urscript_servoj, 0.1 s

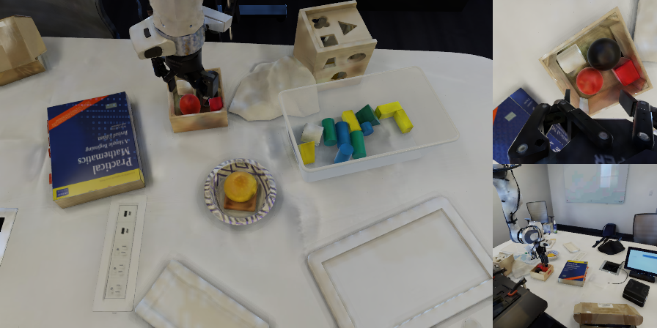R joints 11 38 -8 -135 1 172 26, 468 4 84, -2 -7 -100, 40 91 -8, 74. Camera 986 145 749, -46 -1 -89, -1 100 -1
servoj([0.1900, 0.6698, -0.1376, -2.3618, 0.0140, 3.0061, 0.4565])
rq_move(40)

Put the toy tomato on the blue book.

servoj([0.1816, 0.6554, -0.1319, -2.3852, 0.0188, 3.0103, 0.4580])
rq_move(38)
